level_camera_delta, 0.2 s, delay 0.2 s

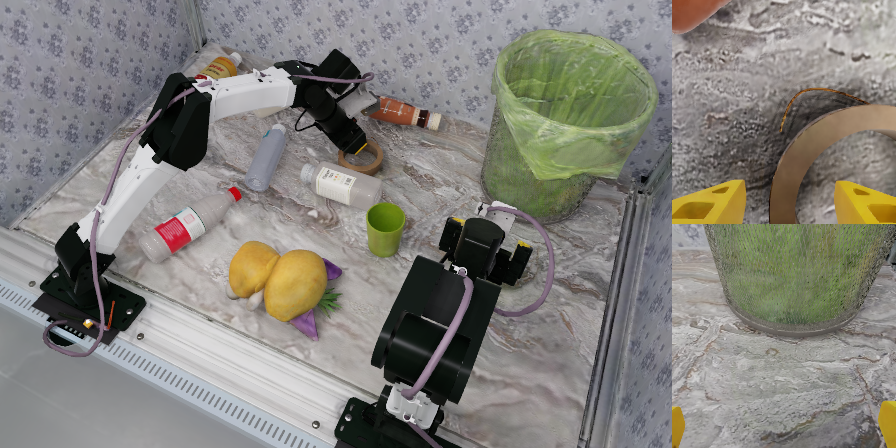R 271 782 561, 46 39 79, 87 -2 -50, 93. L 31 841 873, 44 86 26, 53 -1 -85, 40. Camera 878, 0 80 60, 100 1 0

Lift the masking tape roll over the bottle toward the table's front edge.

R500500500 L497515502500498502499
